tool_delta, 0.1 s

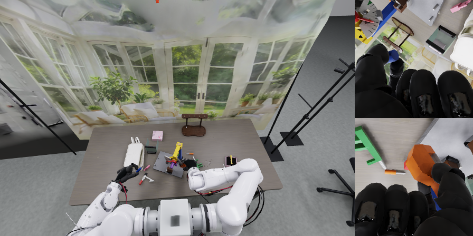R 46 1156 502, -51 85 15, -30 -1 -95, 15, tips -12 -137 204, -3 -153 195, -10 -118 108, 4 -116 106, 15 -113 97. L -273 1031 418, 93 26 25, -27 6 96, 12, tips -8 146 195, 0 151 178, -8 128 111, 4 125 96, 20 119 86. Camera 1268, -1 76 65, 100 1 0

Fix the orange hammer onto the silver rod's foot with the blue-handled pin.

R500500500500500500485t500499500i500500500m500500500r500500500l500500500 L497497504505497483488t500500500i500500500m500500500
